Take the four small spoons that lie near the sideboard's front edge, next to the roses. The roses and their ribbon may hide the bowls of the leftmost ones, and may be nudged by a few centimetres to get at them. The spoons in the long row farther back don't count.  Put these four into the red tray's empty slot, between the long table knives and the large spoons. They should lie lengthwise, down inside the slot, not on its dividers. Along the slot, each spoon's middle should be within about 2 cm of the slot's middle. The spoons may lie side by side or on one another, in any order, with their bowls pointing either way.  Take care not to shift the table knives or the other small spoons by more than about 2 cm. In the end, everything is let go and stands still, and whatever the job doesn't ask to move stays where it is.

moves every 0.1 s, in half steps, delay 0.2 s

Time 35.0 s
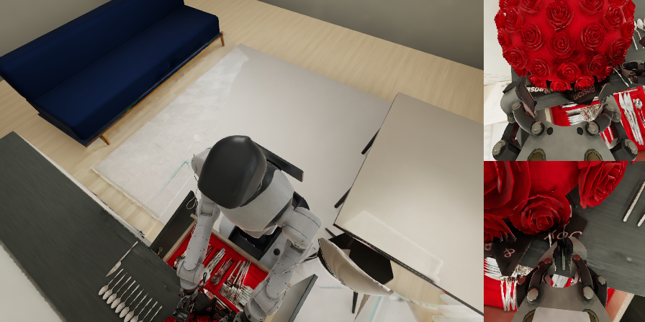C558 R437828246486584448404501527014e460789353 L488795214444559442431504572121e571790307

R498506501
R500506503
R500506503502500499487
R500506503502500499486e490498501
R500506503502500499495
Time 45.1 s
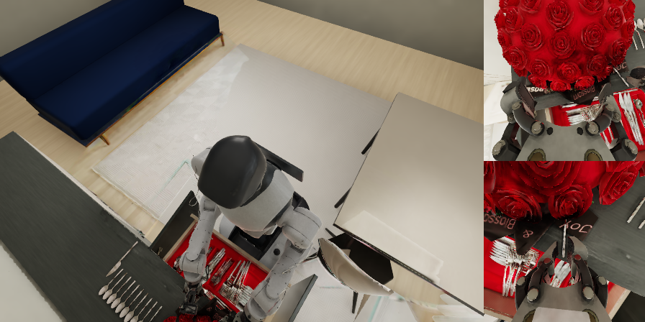C558 R445821249493582443401501513017e463791358 L488795214444559442431504572121e571790307

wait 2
R496514493504504499500
R496526485510510499500
R498528488509510498500
R504524492504504499500
R500520497
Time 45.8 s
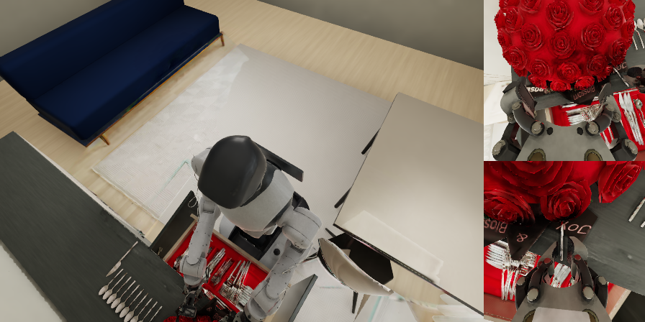C558 R444825248491584447401500517017e462791356 L488795214444559442431504572121e571790307

R502514499e484500503
R502510499e480500504
R496510501
R496506501
R498506501
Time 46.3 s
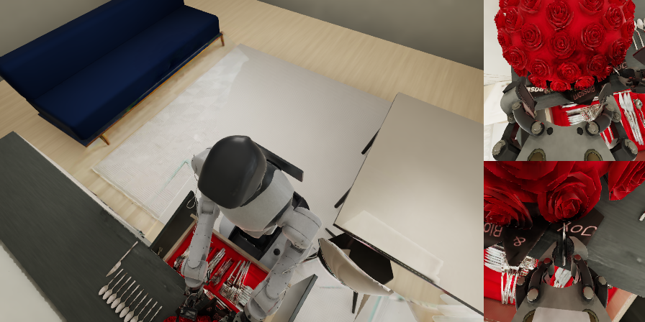C558 R444828247490585448402500518017e460790356 L488795214444559442431504572121e571790307

R498506501500500500483
R500506503502500499483
R500506503502500499493
R500506503
R500506503
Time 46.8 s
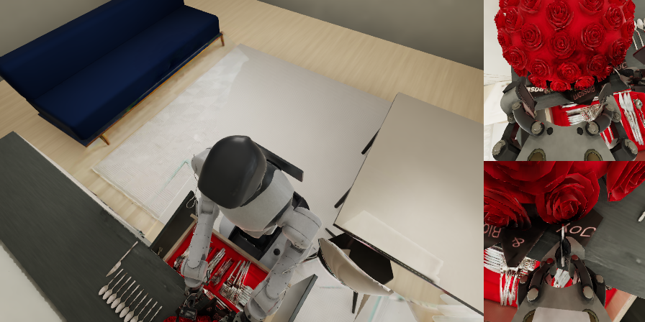C558 R444828247490584447402500518005e460790356 L488795214444559442431504572121e571790307

R500506503
R502498512
R501490520
R503488534
R501488538
R501494538
R501496523
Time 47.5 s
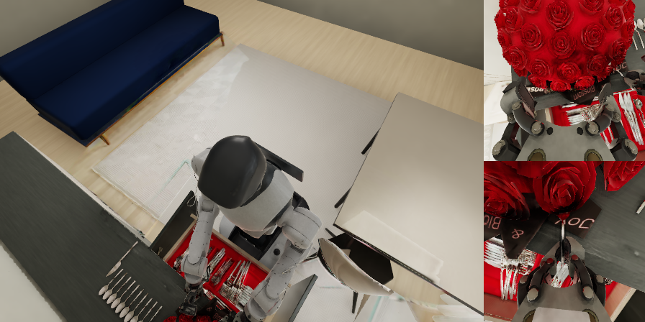C558 R444827252491585448402501518005e460792359 L488795214444559442431504572121e571790307

R502480527496500501496
R504462536491500502496
R502472524494500502496
R501492507e491502511
Re490500503
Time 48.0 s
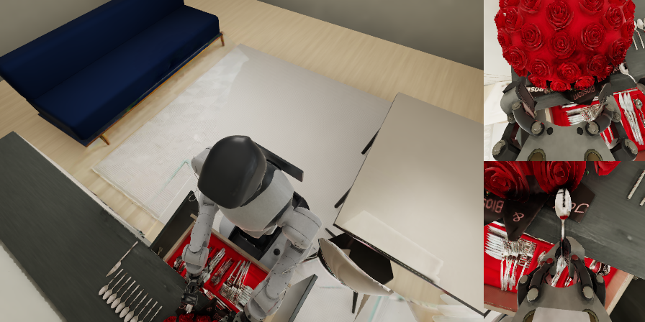C558 R444823260490583446402500518005e460794367 L488795214444559442431504572121e571790307

R497496500
R499496498
R500496497
R502496499
R502496499
R500496497
R500496497
R502496499
R502496499
R500496497
R499496498
R499496498
R499496498
R499496498
R499496498
R499496498
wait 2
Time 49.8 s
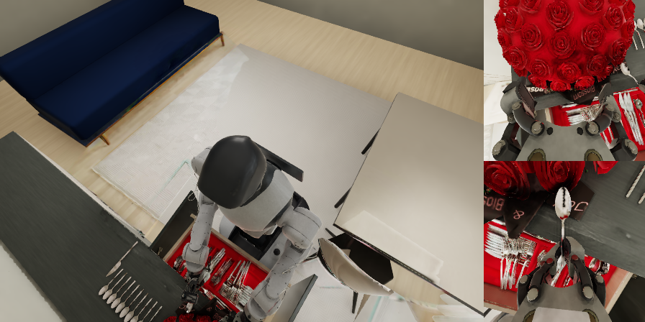C558 R444822260490583446402500518005e459794368 L488795214444559442431504572121e571790307

R503500526500504500496
R505500553500508500496
R509506573500512500496
R509508576500518500496
R511508572502518499496
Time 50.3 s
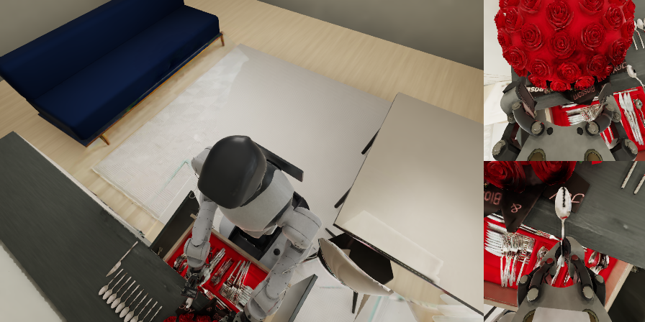C558 R444821267487583445403500523005e461795374 L488795214444559442431504572121e571790307

R511508572502518499496
R510506575502520499496
R512506576502518499496e549492568
R512508576502518499496e556486568
R513510578500520497496
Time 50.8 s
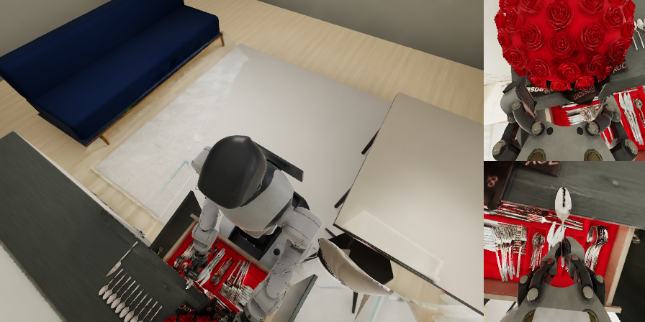C558 R445822285477583448408499540005e468795390 L488795214444559442431504572121e571790307

R513510575500520497496
R512528568503514497496
R510546559503508497496e537472560
R508552556504508499496e535472554
R508564538507506496496
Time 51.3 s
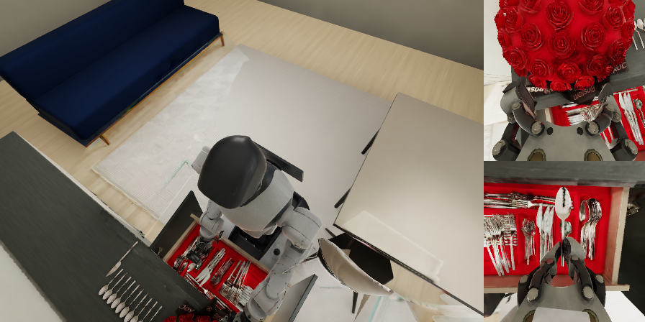C558 R447825302470583452416500554005e477791406 L488795214444559442431504572121e571790307

R507574518508500494496
R501572510507500496496
R499546508
R501536504
R500536500
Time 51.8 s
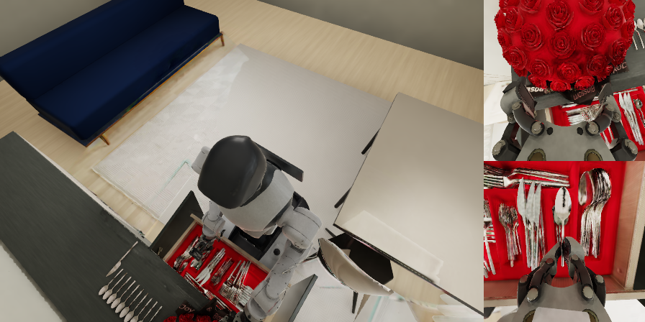C558 R448840308471585457417500556005e481788412 L488795214444559442431504572121e571790307

R501538502
R501530502
R501524502
R501516502
R501514502
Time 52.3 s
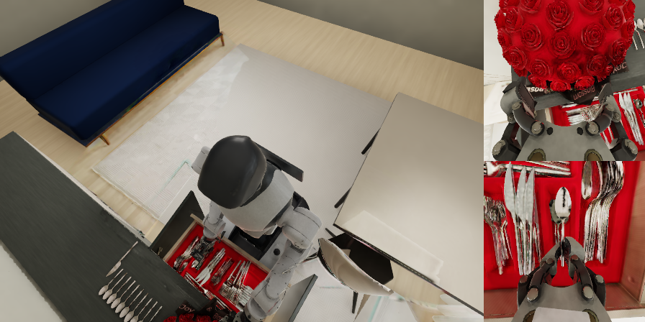C558 R448849308471585457417500556005e480788411 L488795214444559442431504572121e571790307

R502514499
R500516500
R500516500
R501516502
R503510500
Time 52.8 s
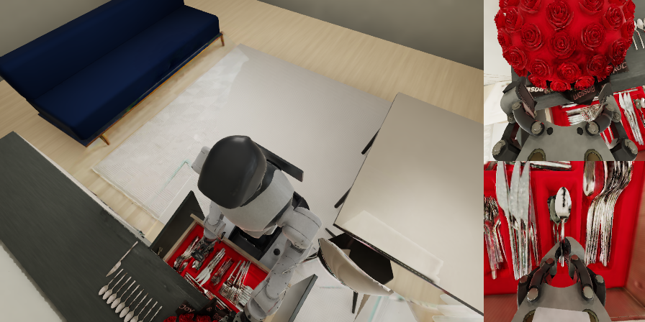C558 R448852308471585457417500556005e480788411 L488795214444559442431504572121e571790307

R503504500
hold
hold
hold
R502500499502500499514
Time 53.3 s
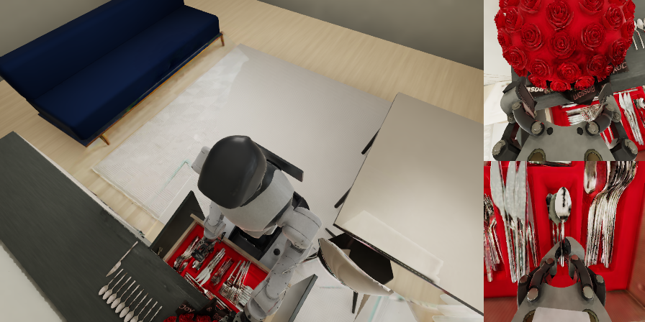C558 R448853308471585457417500556005e480788411 L488795214444559442431504572121e571790307

R502500499502500499509
R499500498500500500506
hold
hold
hold
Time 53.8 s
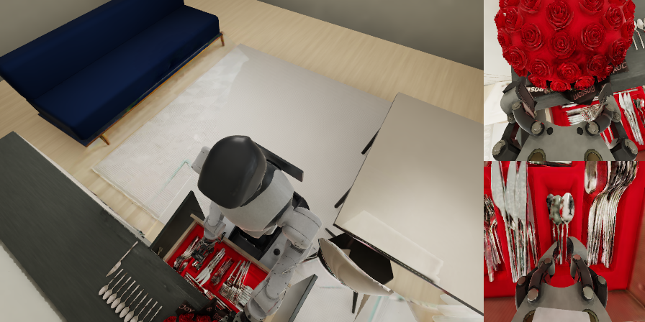C558 R448853308471586458417500556014e481788411 L488795214444559442431504572121e571790307

R501484502
R501466502
R500438497497498500500
R498422494496498501500
R493410488494500505540
R492408484491500505540
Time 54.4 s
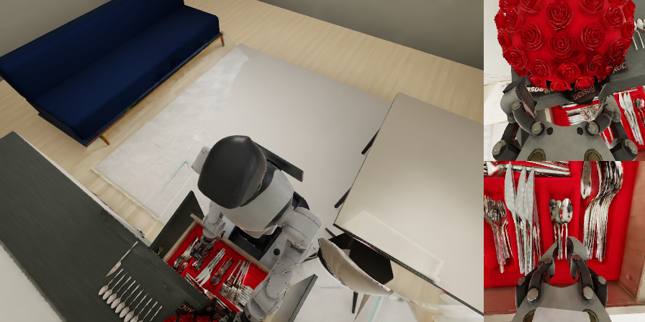C558 R448845308471586457417500556014e480788411 L488795214444559442431504572121e571790307

R493418482491500505540
R493430485493500504534
R499462490496500501522
R498484494497500500510e512498495
R502498499e512498498
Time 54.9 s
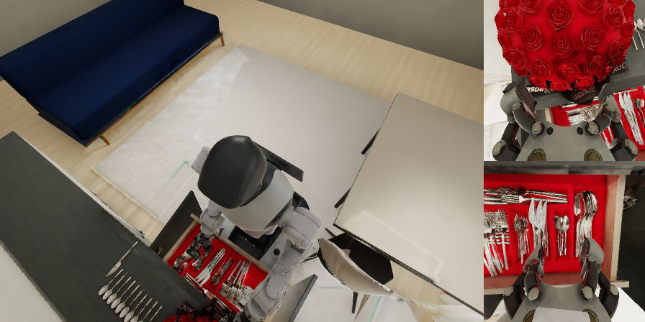C558 R446826306468582453417500556074e480789410 L488795214444559442431504572121e571790307

hold
hold
hold
hold
hold
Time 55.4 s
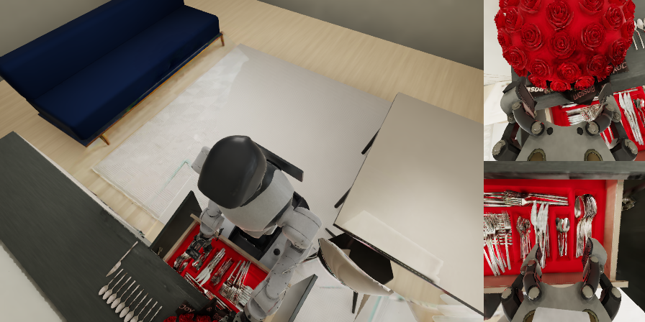C558 R446825305468582453417500556080e481789409 L488795214444559442431504572121e571790307

hold
hold
hold
hold
hold
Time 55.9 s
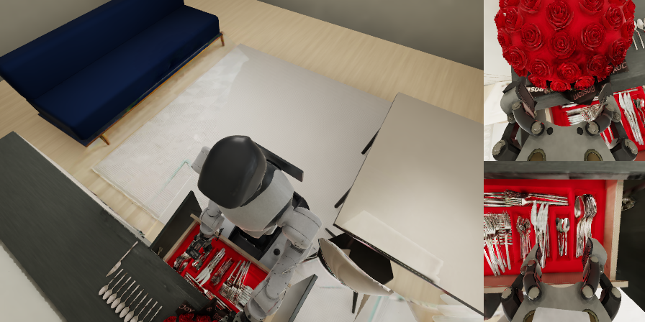C558 R446825305468582453417500556080e481789409 L488795214444559442431504572121e571790307

hold
hold
hold
